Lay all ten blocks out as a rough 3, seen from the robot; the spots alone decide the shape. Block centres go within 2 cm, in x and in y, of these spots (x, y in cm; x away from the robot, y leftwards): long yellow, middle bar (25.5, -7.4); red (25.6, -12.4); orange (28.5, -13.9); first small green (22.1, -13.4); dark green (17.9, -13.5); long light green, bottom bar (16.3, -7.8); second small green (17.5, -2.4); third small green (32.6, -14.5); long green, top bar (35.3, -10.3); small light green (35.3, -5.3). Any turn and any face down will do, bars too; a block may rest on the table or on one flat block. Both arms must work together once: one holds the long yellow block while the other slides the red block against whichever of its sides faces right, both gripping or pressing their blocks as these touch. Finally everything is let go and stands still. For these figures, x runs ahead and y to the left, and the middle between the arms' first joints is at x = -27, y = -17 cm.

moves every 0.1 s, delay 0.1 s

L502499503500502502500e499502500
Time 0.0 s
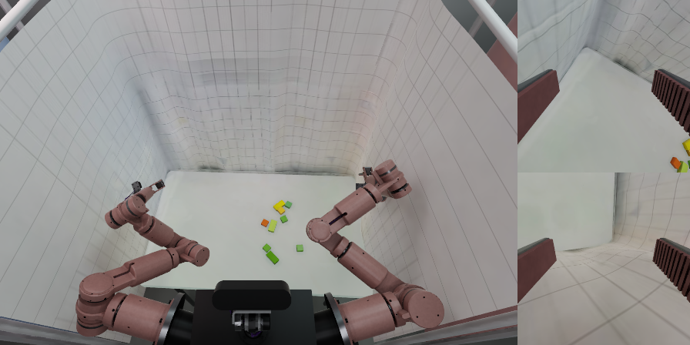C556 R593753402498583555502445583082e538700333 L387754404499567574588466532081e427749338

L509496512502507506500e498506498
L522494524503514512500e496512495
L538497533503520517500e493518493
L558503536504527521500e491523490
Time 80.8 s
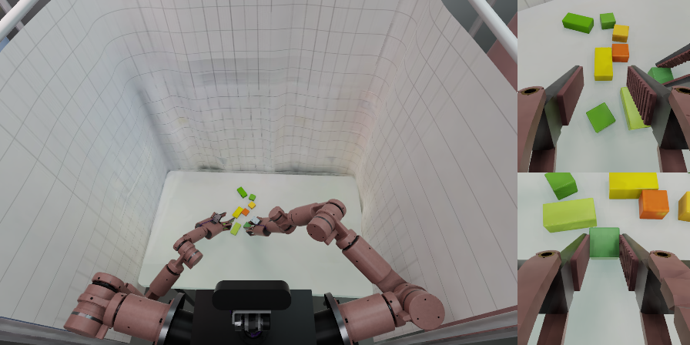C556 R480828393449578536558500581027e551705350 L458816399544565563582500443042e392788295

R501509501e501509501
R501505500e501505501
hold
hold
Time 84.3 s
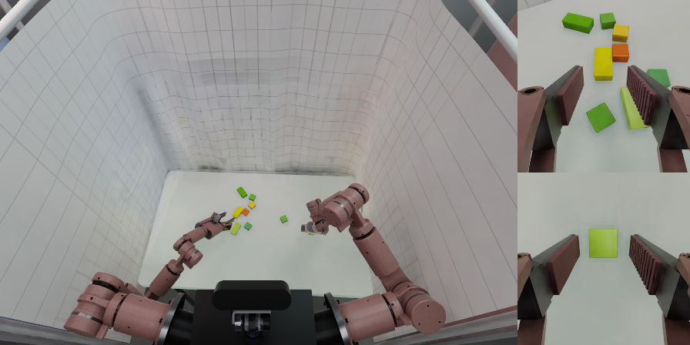C556 R555830386505595532599501483047e562686353 L458816399544565563582500443042e392788295

R500502499
hold
hold
hold
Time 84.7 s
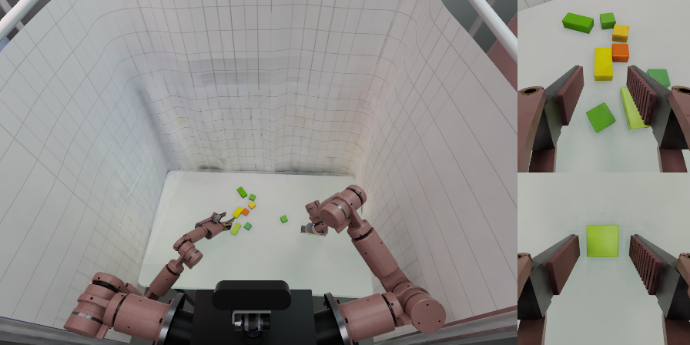C556 R555831386505595532598501483047e561689353 L458816399544565563582500443042e392788295

R500500500500500500470
R500500500500500500470
R500500500500500500479
R500500500500500500493
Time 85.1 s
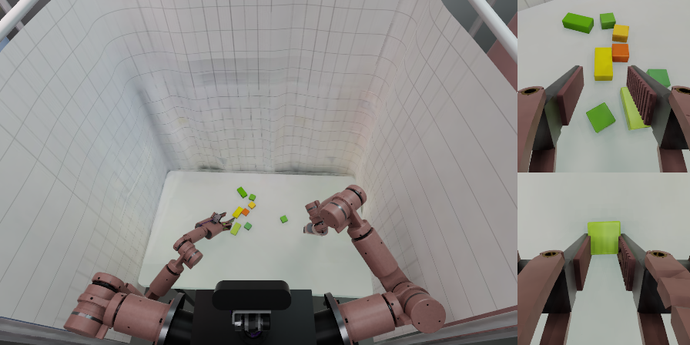C556 R555831386505595532598501483026e562687353 L458816399544565563582500443042e392788295

R500483500500500500491
R500465500500500500491
R499475502501500500491
R499493501
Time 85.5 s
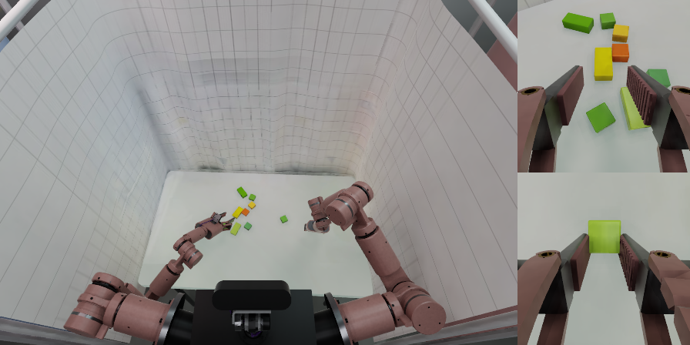C556 R555822387505594533598501483027e564682352 L458816399544565563582500443042e392788295

hold
hold
hold
R484503502501494500490e496505501
R445510502503480499490e483517500
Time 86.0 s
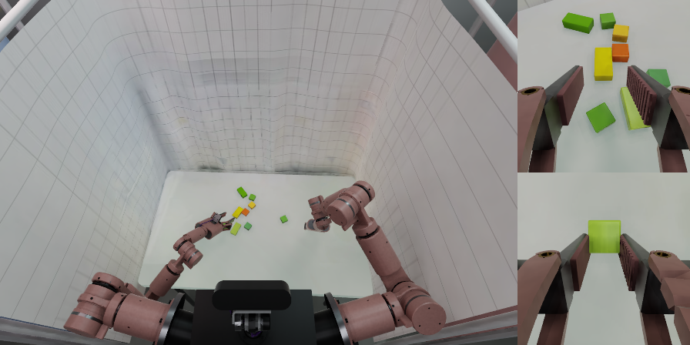C556 R553823387505594534599500486027e562683351 L458816399544565563582500443042e392788295

R402516495505466500490e469531496
R378517481507462501490e463538492
R386513471507468503490e466537490
R424507473504480503490e478525491
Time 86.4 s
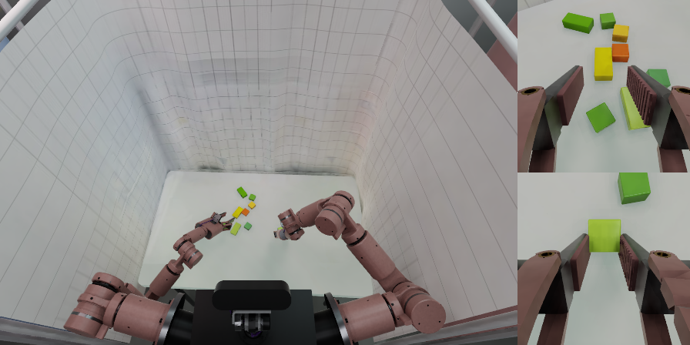C556 R507828380484590540593501536027e552693349 L458816399544565563582500443042e392788295

R471503488501493501490e491510496
R495501498
hold
hold
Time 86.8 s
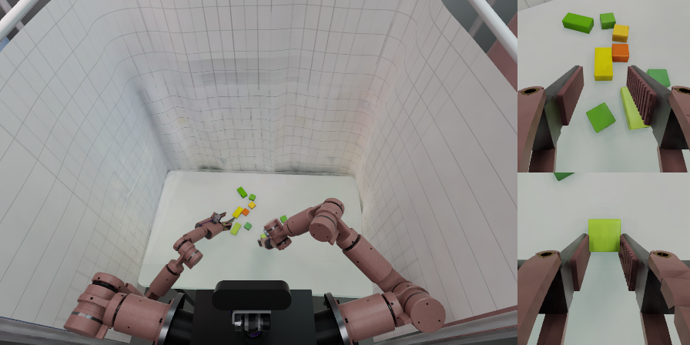C556 R500829377481590540591500542027e548698348 L458816399544565563582500443042e392788295

hold
R500502500e499501500
R501506500e499505500
R501507499e499506500
R500503499e499503500
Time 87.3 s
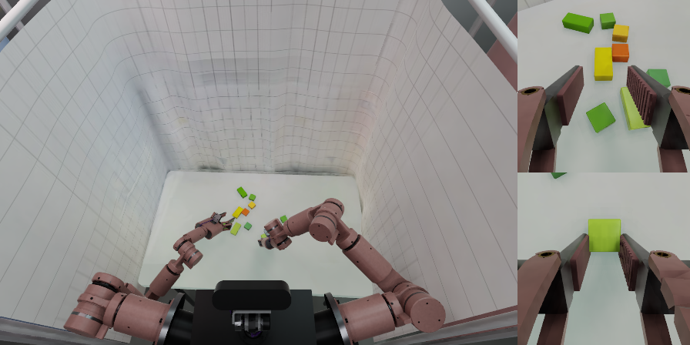C556 R500831377481590540591500542027e548699348 L458816399544565563582500443042e392788295

hold
hold
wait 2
R500500500500500500522
R500500500500500500522
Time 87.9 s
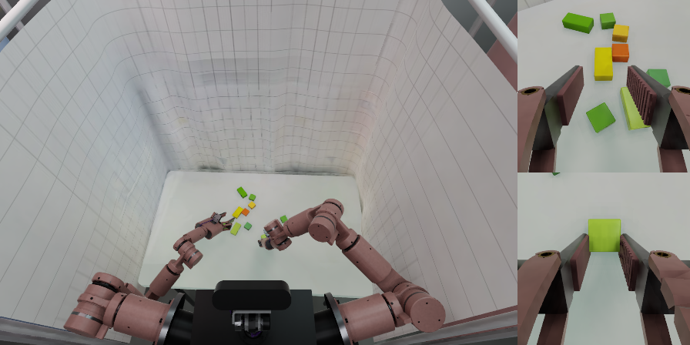C556 R500831377481590540591500542029e548700348 L458816399544565563582500443042e392788295

R500500500500500500517
hold
R500486500e509491505
R500472500e513480506
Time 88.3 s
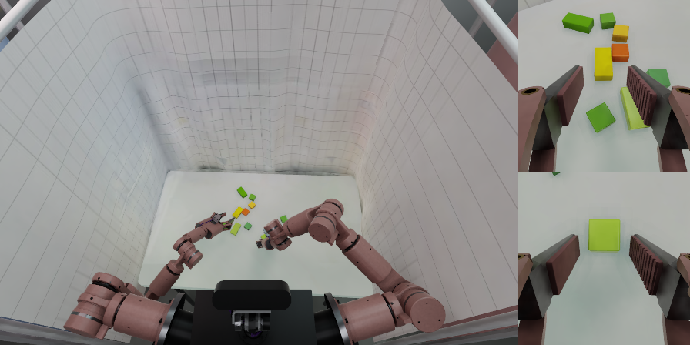C556 R500830377482590540591500542047e548698348 L458816399544565563582500443042e392788295

R513467517506500503500
R527467532511500505500
R519481521507499502500
R505495505
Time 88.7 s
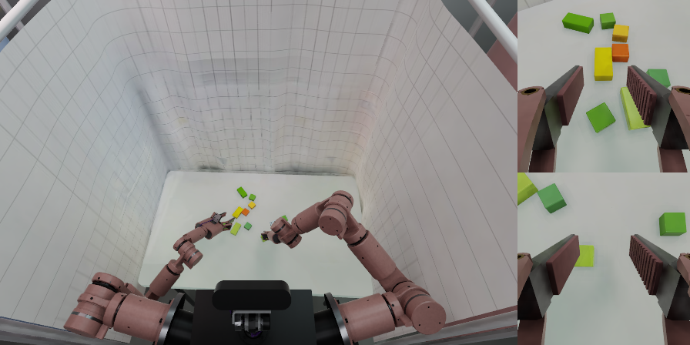C556 R507817386478584549591500541047e553689349 L458816399544565563582500443042e392788295

hold
hold
R506504512500500501500e508503506
R525513537e524511518
R548522552e537518524
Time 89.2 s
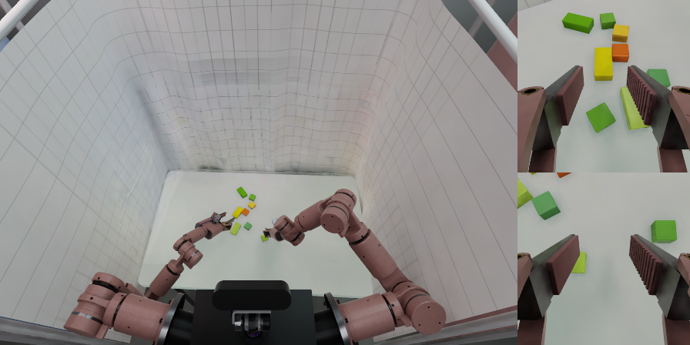C556 R511820392476584548590501543047e557690352 L458816399544565563582500443042e392788295

R548522540e532516519
R525512517e514508508
R505503503
hold
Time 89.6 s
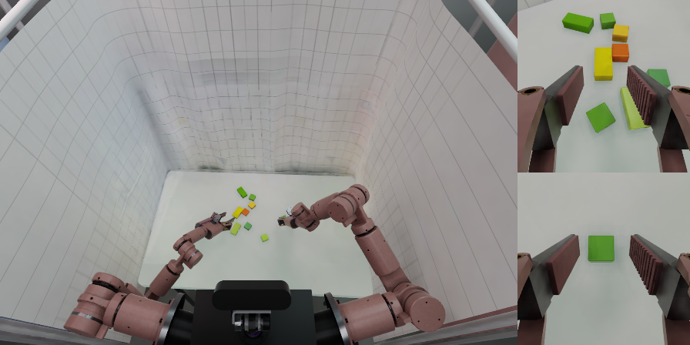C556 R523825403477584549591500542047e566694357 L458816399544565563582500443042e392788295

hold
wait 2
R500505500e498504500
R500514499e497514502
R500517498500501499500e498516502
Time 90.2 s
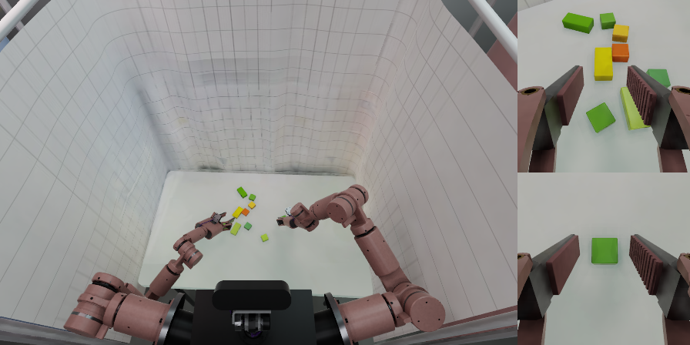C556 R522826403477584549591501542047e565695357 L458816399544565563582500443042e392788295

R500510499e499509501
R500502500
hold
hold
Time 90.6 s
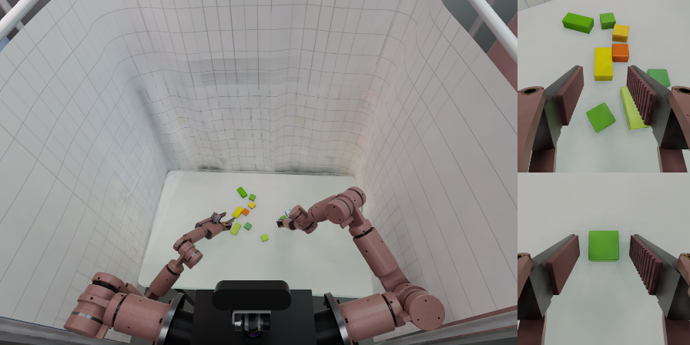C556 R523830403478584549591500541047e565699358 L458816399544565563582500443042e392788295

hold
R500500500500500500469
R500500500500500500469
R500500500500500500479
R499500500500500500491
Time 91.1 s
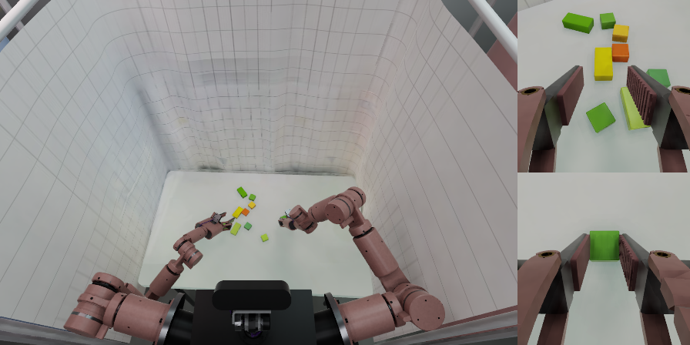C556 R523830403478584549591500541027e565697357 L458816399544565563582500443042e392788295

R500482500500500500491
R500465500500500500491e493463488
R499475501e493474490
R500492502
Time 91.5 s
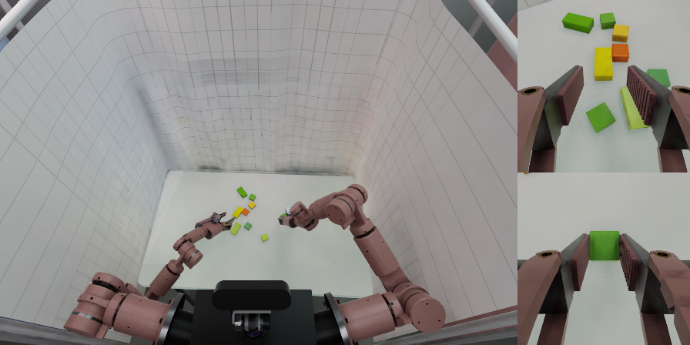C556 R522822402478584549591500541027e564691355 L458816399544565563582500443042e392788295

hold
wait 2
R490500505501497502490e497503499
R464501514503490505490e487510496
R438501520506480506490e475518491
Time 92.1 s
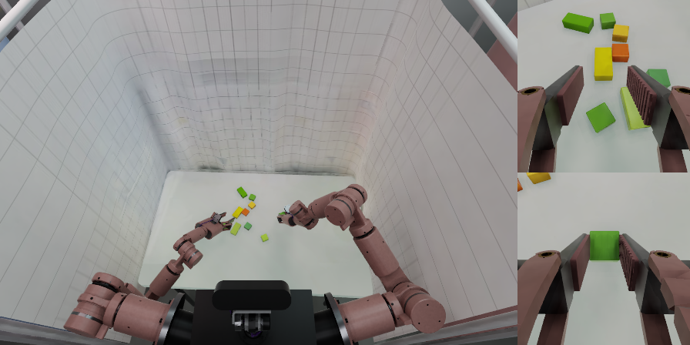C556 R518821404474583549589502545027e561691354 L458816399544565563582500443042e392788295

R424501513506473505490e468523486
R426503500504471502490e467524483
R441505491503474499490e472522483
R465505490503482497490e482514488
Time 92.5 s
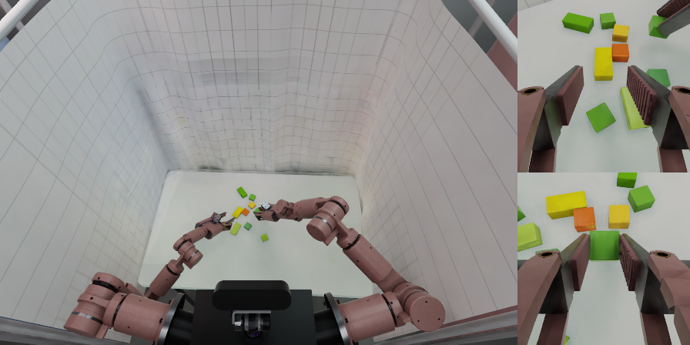C556 R485821407450578538563502578027e550699348 L458816399544565563582500443042e392788295

R487503495501493498490e493506495
R498501499
hold
hold
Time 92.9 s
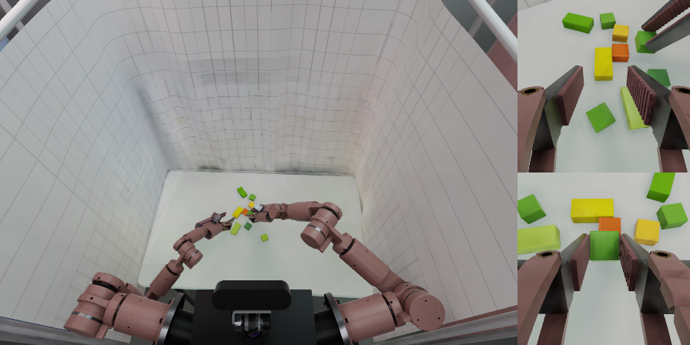C556 R482822406449578536558500582027e546703346 L458816399544565563582500443042e392788295

hold
R500507500e501507502
R500521500e502520503
R500525499e502523503
R501514498e501512502
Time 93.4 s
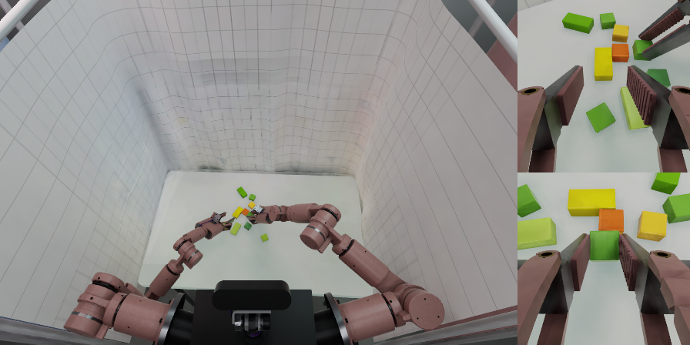C556 R482829405449579535558501582027e546706347 L458816399544565563582500443042e392788295

R500503499
hold
hold
hold
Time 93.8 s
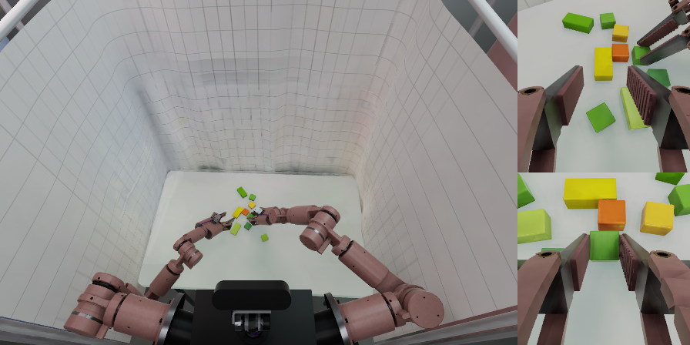C556 R482829405449578536558500582027e546709347 L458816399544565563582500443042e392788295

R500500500500500500515
R500500500500500500515
R500500500500500500512
hold
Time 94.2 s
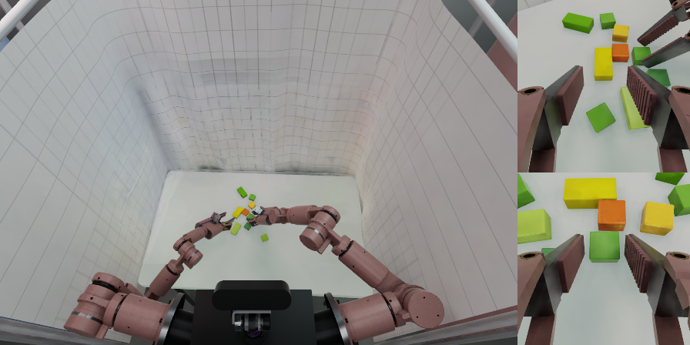C556 R482829405449578536558500582040e546707347 L458816399544565563582500443042e392788295

R500485500
R500471500
R520465502
R541467501
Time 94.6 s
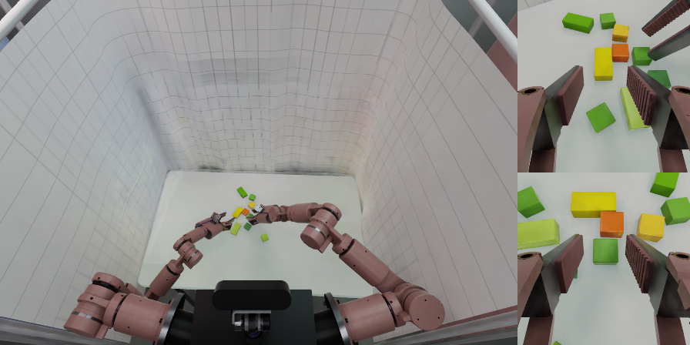C556 R486821404449579535557500582040e551699348 L458816399544565563582500443042e392788295

R548467501
R547467501
R527480502
R506494501
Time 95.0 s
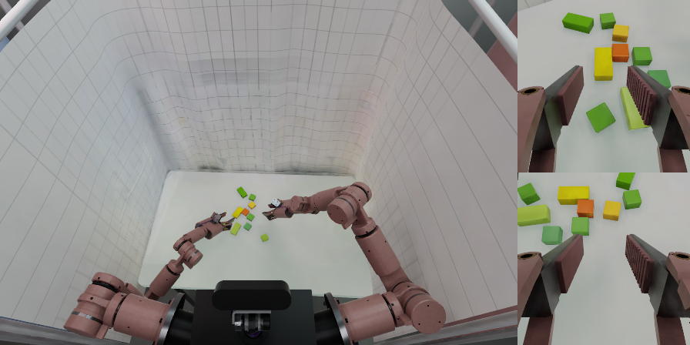C556 R503808406450578536558500581040e565686354 L458816399544565563582500443042e392788296

hold
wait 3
L512503497499503501500e504499505
L540509488496512503500e513496517
L568514477494522505500e523492530
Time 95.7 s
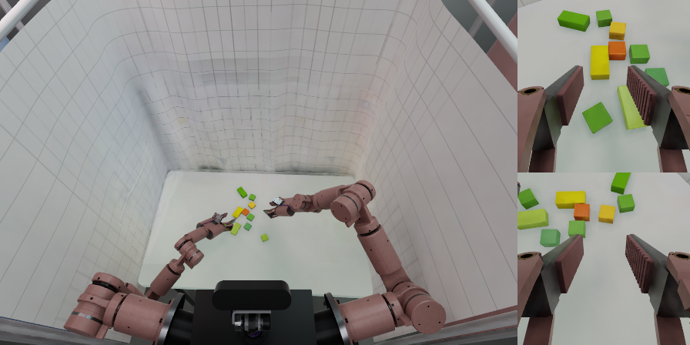C556 R503808406450578536558500581040e567685354 L462818398545567559579500439042e393787298

L581514468493527507500e530487538
L576511462494528508500e532483538
L559505465496525508500e527483531
L535502477498516505500e518487520
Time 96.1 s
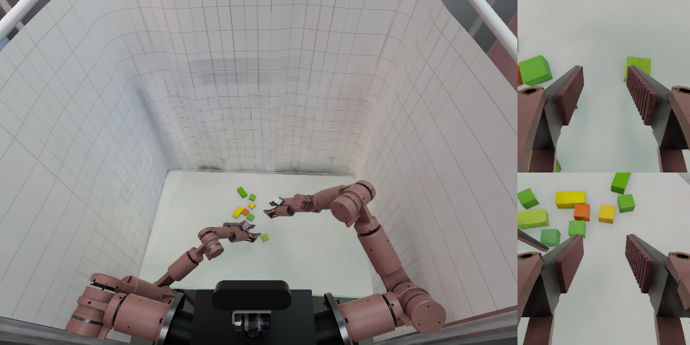C556 R503808406449578536558500581040e567685354 L492824384555577532550500414042e404783311

L513499492499506502500e507495508
L502499499
L501500500
hold
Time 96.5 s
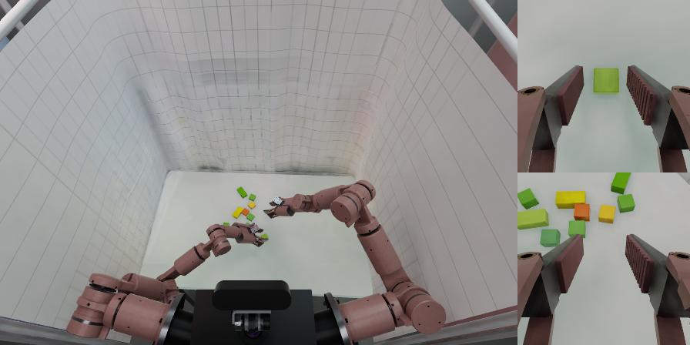C556 R503808406449578536558500581040e567685354 L498824380555579526542500409042e408780316

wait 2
L500506500e499501498
L501516500e496503496
L500519499e496503496
L499510499e497502498
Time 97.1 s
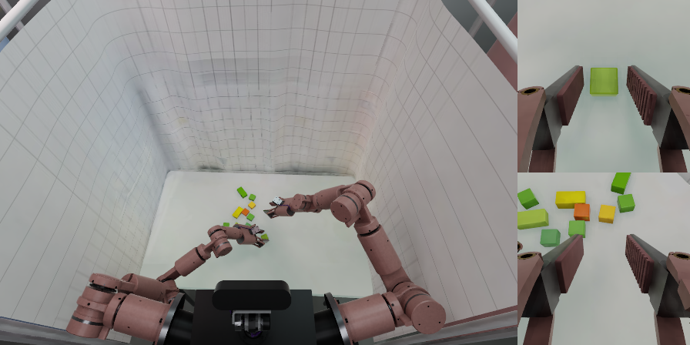C556 R503808406449578536558500581040e567685354 L499829379556579525541500409042e408780315

L500503500
hold
hold
hold
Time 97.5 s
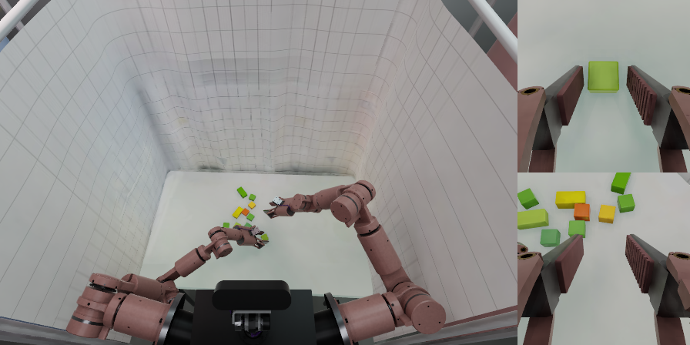C556 R503808406449578536558500581040e567685354 L499830379556579525541500409042e407780315

hold
L500500500500501500475
L500500500500501500475
L500499500500500500484
L500500500500500500491
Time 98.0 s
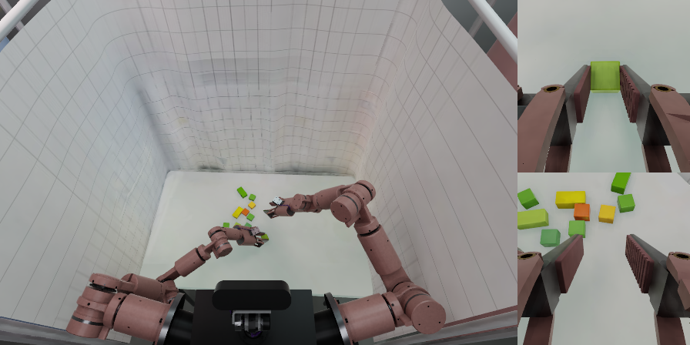C556 R503808406449578536558500581040e567685354 L499830379556579525541500409027e407780316

L500475500500500500491e495496513
L500451499500500500491e499491521
L501465501
L501490501
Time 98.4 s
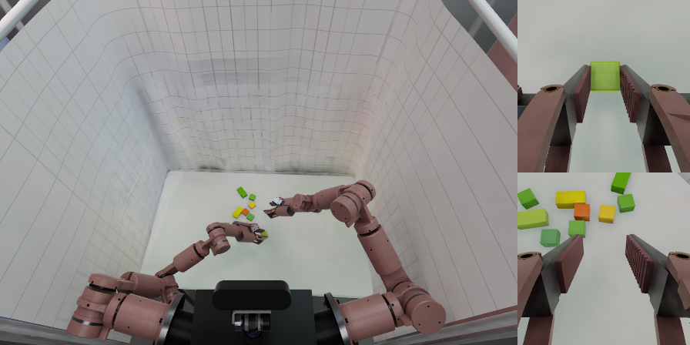C556 R503808406449578536558500581040e567685354 L499817379556579526541500409027e407778320

hold
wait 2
L497501509500498500490e499499502
L486505532501493501490e499496508
L472508560502487502490e499492515
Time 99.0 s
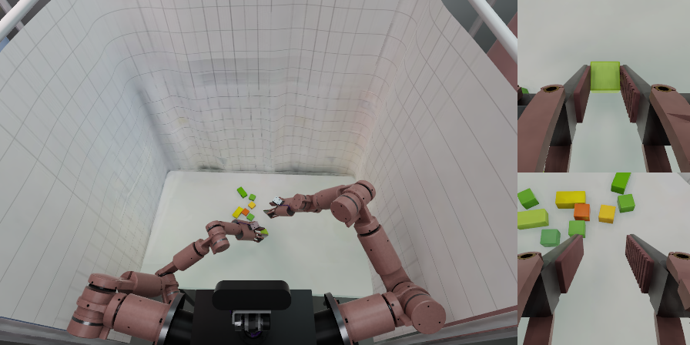C556 R503808406449578536558500581040e567685354 L498818382555579527543500410027e407777322

L459508580502483502490e499487521
L449506588501480502490e499484524
L443504585501479500490e500482524
L444501575500480499490e500482522
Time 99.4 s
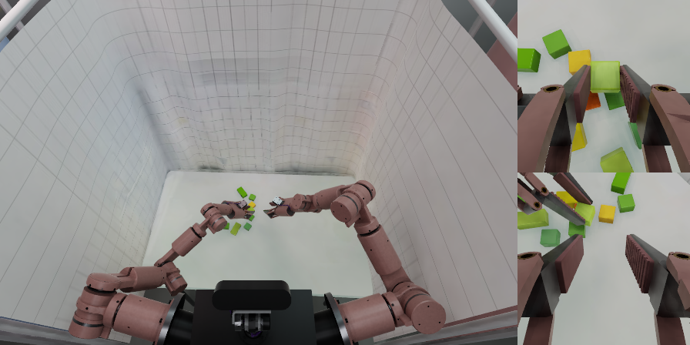C556 R503808406449578536558500581040e567685354 L480822415544580541565503424027e407772329

L450501560499482498490e500482520
L463499544500486497490e500486515
L477500525500492498490e501491508
L492499509e501496504
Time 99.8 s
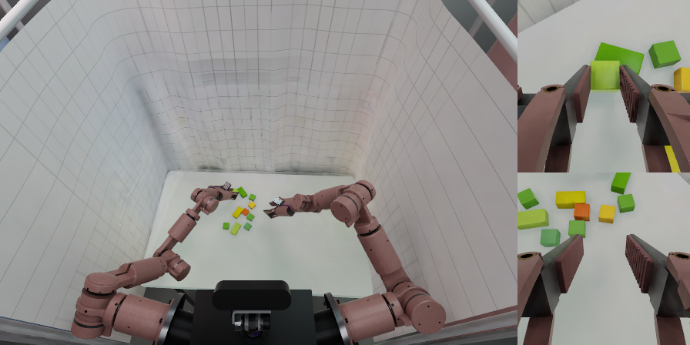C556 R503808406449578536558500581040e567685354 L461823438536579550581500441027e406766336

L499499502
hold
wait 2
L500507500e500500500
L500521500e499501499
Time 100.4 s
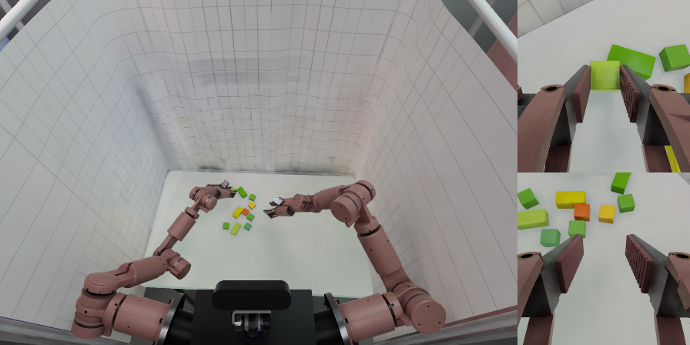C556 R503808406449578536558500581040e567685354 L460823439535579551582500443027e406765337

L500524500e499501499
L499513499e500500500
hold
hold
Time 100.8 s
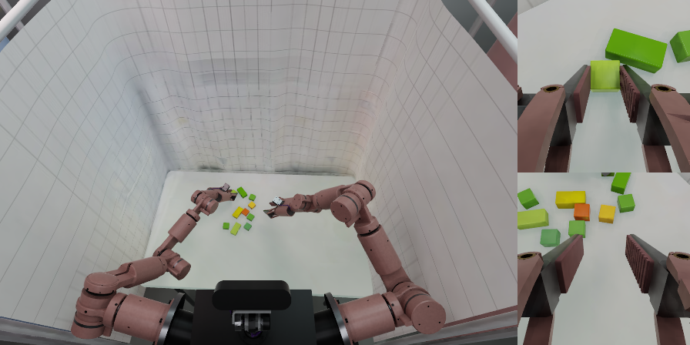C556 R503808406449578536558500581040e567685354 L460830439535579550582500443027e406766336

hold
hold
L500500500499500500524
L500500500500500500524
L500499501500500500519
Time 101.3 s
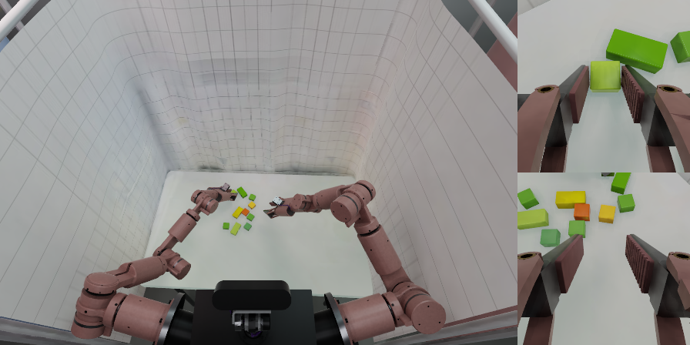C556 R503808406449578536558500581040e567685354 L460829439535579550582500443038e406766337

hold
L500485501
L500472500
L480466501
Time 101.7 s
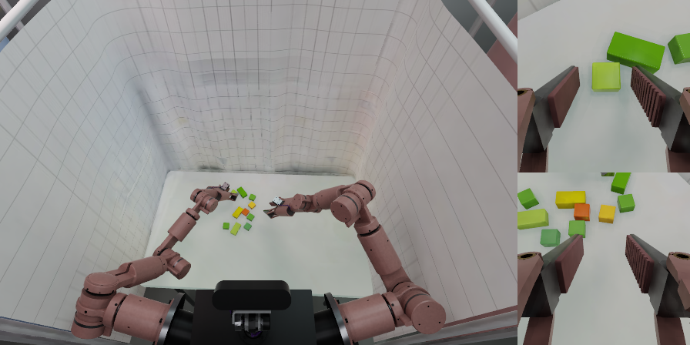C556 R503808406449578536558500581040e567685354 L459824439534579550582500443049e405766337

L460468501
L451470501
L451469501
L471482501
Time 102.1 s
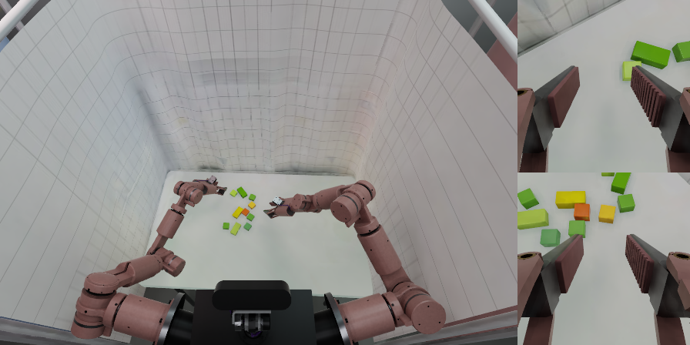C556 R503808406449578536558500581040e567685354 L444812439535579550582500442049e399767338

L492495501
hold
hold
hold
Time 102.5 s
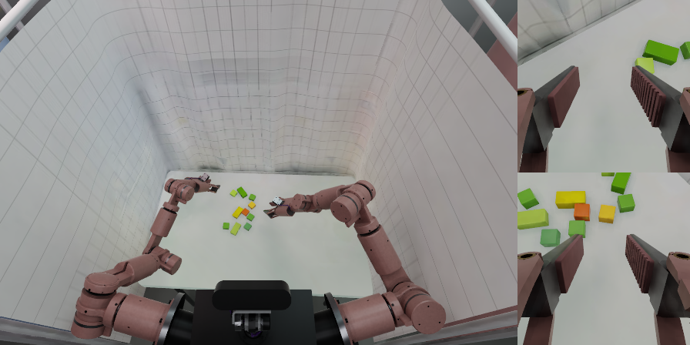C556 R503808406449578536558500581040e567685354 L438809440535579551582500443049e396767339

hold
hold
hold
hold
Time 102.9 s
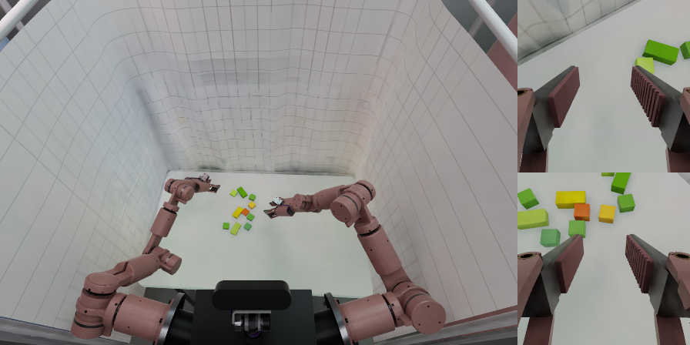C556 R503808406449578536558500581040e567685354 L438809440535579550582500443049e396767339

hold
hold
hold
hold
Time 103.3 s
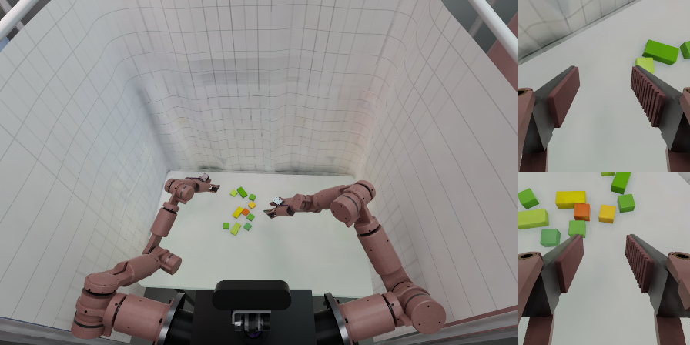C556 R503808406449578536558500581040e567685354 L438809440535579550582500443049e396767339

hold
hold
hold
hold
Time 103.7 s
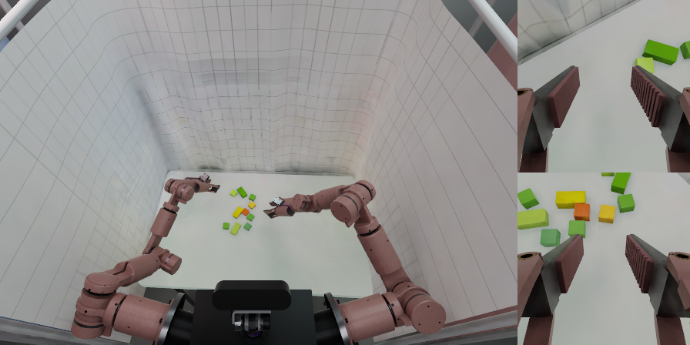C556 R503808406449578536558500581040e567685354 L438809440535579550582500443049e396767339

done
